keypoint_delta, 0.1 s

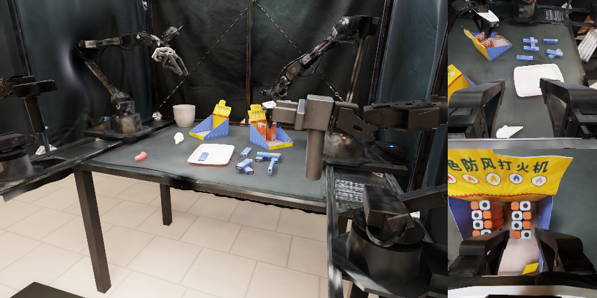R 226 276 1156, -15 94 30, 90 0 43, 34. L -166 43 1106, 76 58 -29, -31 -6 -95, 45. Camera 350, 0 32 95, 100 0 0

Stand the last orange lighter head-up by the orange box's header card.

R500498500495499498503499502 L500500500498500496501500504
